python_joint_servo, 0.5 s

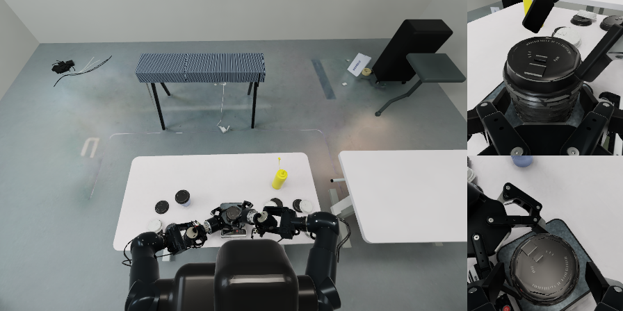R joints 65 -20 -6 95 82 -23 18, 343 -13 120, 32 53 -78, 87 -50 1, 86. L joints -40 12 9 -65 -58 -21 -4, 340 -1 66, 45 -78 -44, -87 -50 1, 87. Camera 56 4 1252, 49 -1 -87, -2 -100 1
right.servo_j([1.127, -0.356, -0.112, 1.662, 1.426, -0.401, 0.317])
right.gripper.move(0.086)
left.servo_j([-0.705, 0.201, 0.160, -1.132, -1.004, -0.365, -0.071])
left.gripper.move(0.087)

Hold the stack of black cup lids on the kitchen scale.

right.servo_j([1.020, -0.480, -0.169, 1.725, 1.258, -0.191, 0.277])
right.gripper.move(0.087)
left.servo_j([-0.669, 0.469, 0.188, -1.437, -0.993, -0.334, -0.200])
